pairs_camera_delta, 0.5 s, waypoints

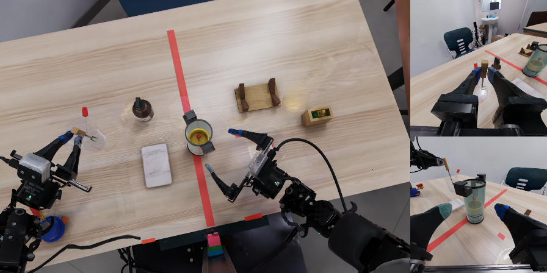R 32 27 690, -83 -53 17, 56 -81 18, 87. L -265 -1 635, 40 -86 32, 90 43 2, 12. Camera 779, 1 -21 -98

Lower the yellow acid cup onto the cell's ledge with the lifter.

R: position x=+1 y=+1 z=+1 rotation rx=+0.1 ry=+0.3 rz=-0.1 grip=+1 | L: position x=+4 y=+9 z=+21 rotation rx=+1.6 ry=-1.6 rz=+0.0 grip=-12
